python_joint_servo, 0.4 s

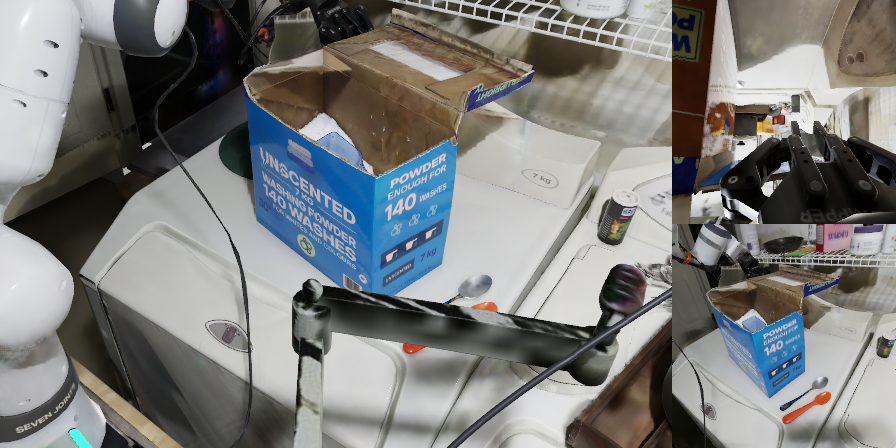R joints 7 36 14 -73 -62 86 117, 706 -26 224, 3 -84 -54, 100 4 1, 19. Camera -146 -599 706, 61 46 -64, 61 -79 0
arm.servo_j([0.115, 0.636, 0.244, -1.280, -1.081, 1.500, 2.046])
arm.gripper.move(0.019)

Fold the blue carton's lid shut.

arm.servo_j([0.128, 0.635, 0.242, -1.190, -1.083, 1.447, 1.971])
arm.gripper.move(0.018)
